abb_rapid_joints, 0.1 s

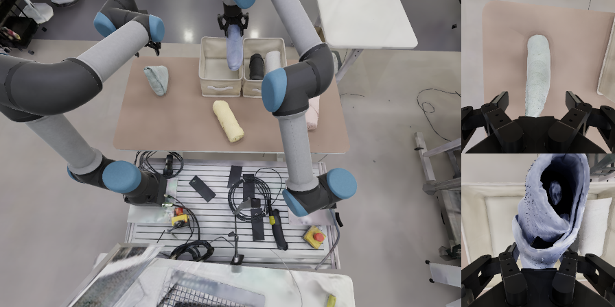R joints -157 -42 34 -80 -94 23, 690 6 264, 0 -8 -100, -1 -100 8, 56. L joints -193 -77 95 -108 -90 -20, 586 407 226, 0 0 -100, 11 -99 0, 85. Camera -187 5 1000, 35 0 -94, 3 -100 1
T_ROB_R: MoveAbsJ [-157.2,-41.8,34.0,-80.4,-94.3,23.2], vmax, fine, tool0;
T_ROB_R: g_MoveTo 56.1;
T_ROB_L: MoveAbsJ [-193.2,-77.0,94.8,-108.0,-89.9,-19.6], vmax, fine, tool0;
T_ROB_L: g_MoveTo 84.9;

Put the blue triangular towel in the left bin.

T_ROB_R: MoveAbsJ [-155.1,-40.4,31.7,-79.3,-94.6,25.3], vmax, fine, tool0;
T_ROB_R: g_MoveTo 16.9;
T_ROB_L: g_MoveTo 85.0;
